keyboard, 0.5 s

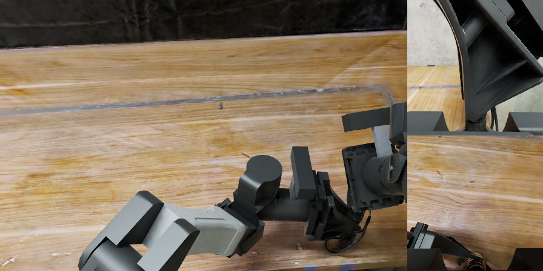R 259 649 483, -13 77 62, 98 0 21, 25. L 260 705 481, 100 2 -2, -2 -2 -100, 22. Camera 769, 0 71 70, 100 1 0

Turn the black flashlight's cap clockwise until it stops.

R> x5 L> x22
